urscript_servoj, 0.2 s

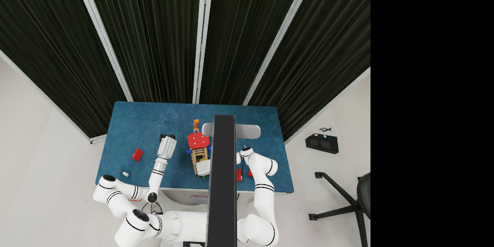R joints 75 -91 -19 -54 -133 68 34, 287 -56 56, -24 -6 -97, -21 98 -1, 18, tips -9 81 131, -8 124 137, -15 90 84, -33 89 79, -52 94 76. L joints -34 -95 -13 -113 71 88 104, 435 165 252, 73 24 -64, 66 -49 57, 15, tips -7 73 133, -5 113 140, 5 84 86, 23 85 82, 42 91 79. Camera -11 51 1268, 48 1 -88, 4 -100 1
servoj([1.3102, -1.5895, -0.3292, -0.9390, -2.3168, 1.1940, 0.6008]) # right
rq_move(209) # right
set_thumb([-0.009, 0.081, 0.131]) # right
set_index([-0.008, 0.124, 0.137]) # right
set_middle([-0.015, 0.090, 0.084]) # right
set_ring([-0.033, 0.089, 0.079]) # right
set_little([-0.052, 0.094, 0.076]) # right
servoj([-0.5903, -1.6587, -0.2199, -1.9760, 1.2393, 1.5405, 1.8184]) # left
rq_move(219) # left
set_thumb([-0.007, 0.073, 0.133]) # left
set_index([-0.005, 0.113, 0.140]) # left
set_middle([0.005, 0.084, 0.086]) # left
set_ring([0.023, 0.085, 0.082]) # left
set_little([0.042, 0.091, 0.079]) # left

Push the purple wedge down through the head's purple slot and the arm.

rq_move(255) # right
servoj([-0.6573, -1.6034, -0.2372, -1.9980, 1.1863, 1.4761, 1.8522]) # left
rq_move(255) # left
set_index([-0.005, 0.112, 0.140]) # left
set_middle([0.006, 0.084, 0.087]) # left
